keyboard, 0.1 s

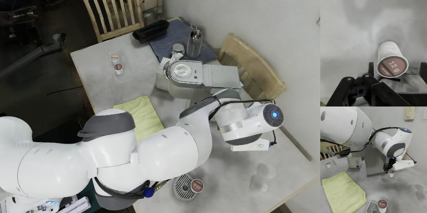R 311 838 391, -4 95 32, -100 -3 -2, 72. Camera 888, 0 86 52, 100 0 0

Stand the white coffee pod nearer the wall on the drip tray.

> x8
